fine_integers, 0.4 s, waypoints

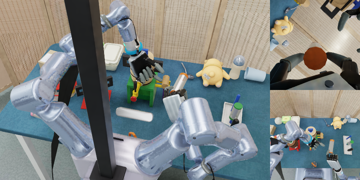R 303 -154 281, 99 -1 -15, 12 66 75, 38, tips 3 70 132, 5 130 140, -7 87 84, -25 86 81, -44 91 80. L 343 -85 317, -33 -93 -17, 25 9 -96, 50, tips -1 58 137, 1 130 145, 11 83 87, 29 84 82, 48 90 80. Camera -438 -171 1050, 67 17 -72, 24 -97 0
30297,-15373,28115,7378,15978,6197,3796,298,6978,13208,510,12987,13952,-689,8683,8372,-2512,8626,8077,-4429,9097,8012,34339,-8541,31725,-6280,-22571,19622,4959,-53,5847,13736,57,12953,14549,1110,8263,8690,2896,8357,8231,4776,8955,8003

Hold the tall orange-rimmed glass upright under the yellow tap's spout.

28263,-13816,28515,6003,15391,6354,2173,299,6970,13210,510,12970,13949,-689,8683,8372,-2512,8626,8077,-4430,9097,8012,34355,-8464,31794,-6257,-22587,19617,5547,-51,5945,13726,64,12852,14535,1110,8263,8690,2896,8357,8231,4776,8955,8003
